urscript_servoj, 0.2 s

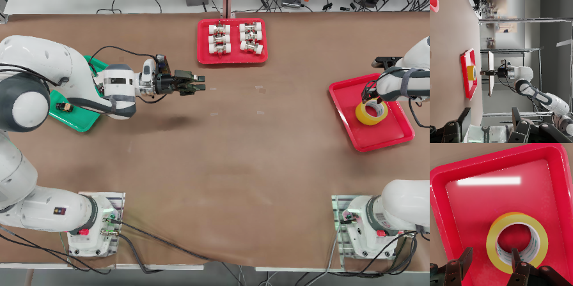R joints -15 -2 8 -151 -3 151 -3, 435 -578 111, 2 -2 -100, -2 -100 2, 52. L joints -7 22 -14 -131 -107 103 67, 453 97 228, 1 -100 0, 0 0 100, 52. Camera -53 32 1047, 32 2 -95, 0 -100 -2
servoj([-0.2584, -0.0371, 0.1344, -2.6274, -0.0524, 2.6307, -0.0540]) # right
rq_move(97) # right
servoj([-0.1168, 0.3904, -0.2451, -2.2804, -1.8686, 1.8057, 1.1714]) # left
rq_move(96) # left

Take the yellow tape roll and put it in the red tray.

servoj([-0.2481, -0.1230, 0.1321, -2.6225, 0.0045, 2.5288, -0.1144]) # right
rq_move(95) # right
rq_move(97) # left
